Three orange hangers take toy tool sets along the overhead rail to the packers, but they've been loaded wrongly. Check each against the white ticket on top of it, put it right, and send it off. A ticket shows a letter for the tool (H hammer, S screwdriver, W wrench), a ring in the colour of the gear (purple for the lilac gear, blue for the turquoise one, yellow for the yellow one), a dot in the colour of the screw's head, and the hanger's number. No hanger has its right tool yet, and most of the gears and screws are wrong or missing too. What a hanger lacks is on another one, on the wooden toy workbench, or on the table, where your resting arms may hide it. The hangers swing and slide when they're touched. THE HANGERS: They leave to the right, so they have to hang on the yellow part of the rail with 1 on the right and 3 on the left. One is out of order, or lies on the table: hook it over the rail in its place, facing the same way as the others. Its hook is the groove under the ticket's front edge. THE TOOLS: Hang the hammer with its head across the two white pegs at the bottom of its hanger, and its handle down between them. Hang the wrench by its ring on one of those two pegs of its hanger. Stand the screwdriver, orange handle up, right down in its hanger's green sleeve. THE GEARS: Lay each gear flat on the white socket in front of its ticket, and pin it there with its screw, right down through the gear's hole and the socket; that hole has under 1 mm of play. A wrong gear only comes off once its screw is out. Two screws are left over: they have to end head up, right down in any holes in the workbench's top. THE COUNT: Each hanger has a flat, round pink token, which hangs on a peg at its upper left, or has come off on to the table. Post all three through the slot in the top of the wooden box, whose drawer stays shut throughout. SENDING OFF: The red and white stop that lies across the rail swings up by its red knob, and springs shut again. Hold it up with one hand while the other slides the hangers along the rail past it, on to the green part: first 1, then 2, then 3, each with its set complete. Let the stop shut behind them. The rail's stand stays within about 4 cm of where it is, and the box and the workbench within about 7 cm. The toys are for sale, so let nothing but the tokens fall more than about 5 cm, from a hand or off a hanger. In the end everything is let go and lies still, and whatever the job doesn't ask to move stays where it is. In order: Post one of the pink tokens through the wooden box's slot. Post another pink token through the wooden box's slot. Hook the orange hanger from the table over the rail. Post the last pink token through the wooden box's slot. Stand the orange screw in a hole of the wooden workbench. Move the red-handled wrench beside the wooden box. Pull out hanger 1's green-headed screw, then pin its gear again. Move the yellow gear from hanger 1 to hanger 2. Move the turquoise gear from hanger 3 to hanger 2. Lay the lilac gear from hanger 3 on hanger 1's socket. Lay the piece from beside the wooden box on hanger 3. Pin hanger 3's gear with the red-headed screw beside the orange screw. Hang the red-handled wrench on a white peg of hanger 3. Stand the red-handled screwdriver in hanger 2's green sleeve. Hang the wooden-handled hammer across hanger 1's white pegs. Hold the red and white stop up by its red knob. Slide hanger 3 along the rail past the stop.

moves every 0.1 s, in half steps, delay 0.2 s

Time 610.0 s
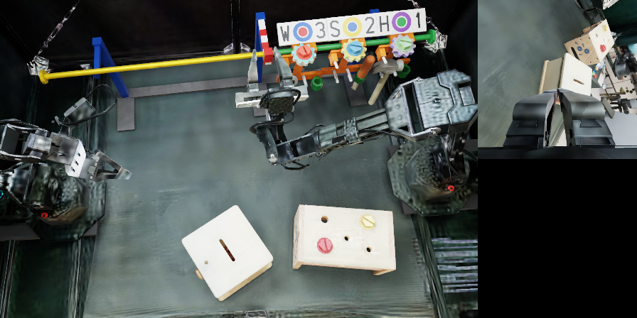C569 R512676383488464593401496485037 L443690317579562498448568551000

R515504509502506496500 L500508500
R516504507502506496500 L500508500
R515506509502506496500 L500508500
R515504509502506496500 L498508500
R515504509502506496500 L500506500
R515504509504506496500 L500508500
R515504509502506496500 L500508500
R515504509502506496500 L500508500
R515504509502506496500 L500506500
R516504507504506496500 L500508500
R515504509504506496500 L500506500
R516502507502506496500 L500508500
R515504509502506496500 L500508500
R515504509502506496500 L500508500
R515504509502506496500 L500508500
R515504509502506496500 L500508500
R515504509502506496500 L498508500
R515504509502506496500 L500508500
R515504509502506496500 L500508500
R515502509504506496500 L500508500
R515504509502504496500 L500508500
R513502509502504496500 L500508500
R516502507504506496500 L498508500
R516502507504506496500 L500506500
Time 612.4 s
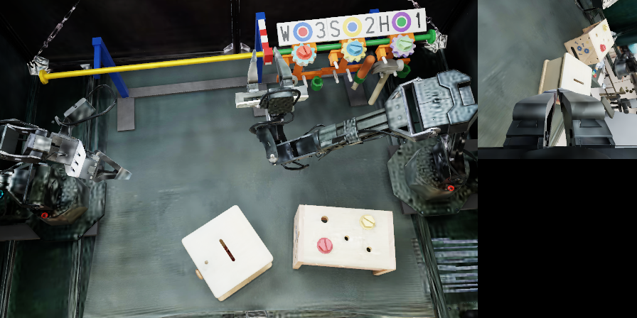C569 R511676383487464593401497485037 L443690317579562497448568551000

R516502507504506496500 L500510502
R516502507504506496500 L500506500
R517502509504506496500 L500508500
R517514481502506496500 L498508500
R521526455502506496500 L500508500
R525528438492500493500 L500508500
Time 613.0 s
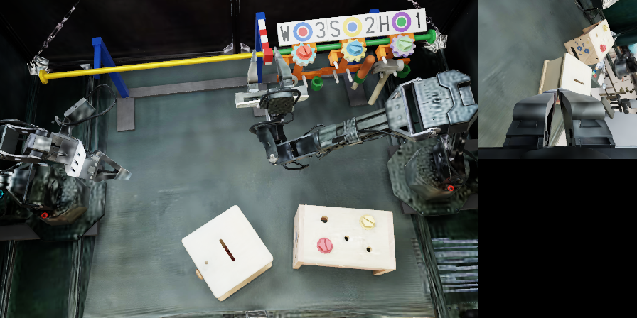C569 R512676382488464593401496486037 L443690317579562497448568551000

R531524436483494491500 L500508500
R536512453473488488500 L500508500
R540502469467486487500 L500508500
R544498479465486489500 L500508500
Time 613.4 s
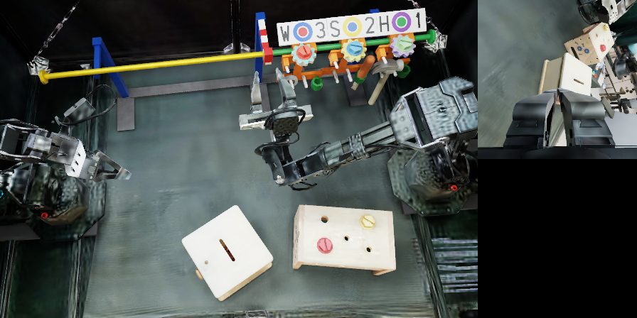C569 R513681369481474595402498479037 L443690317579562497448568551000

R544502481465484489500 L500508500
R544506481465484487500 L500508500
R544508479465482487500 L500508500
R546508479465482487500 L500506500
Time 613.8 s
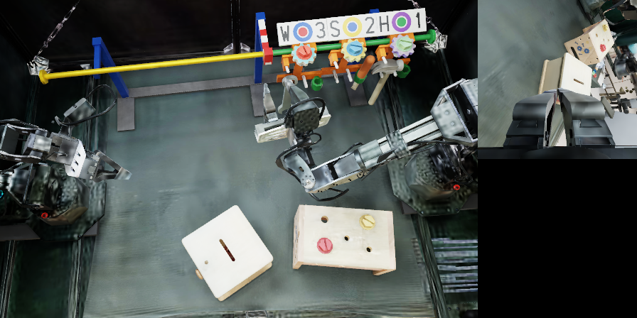C569 R518680363467498595406496467037 L443690317579562497448568551000

R548510480465482487500 L500508500
R548514480465484489500 L498508500
R550516480465484489500 L500508500
R550518480465482487500 L500508500
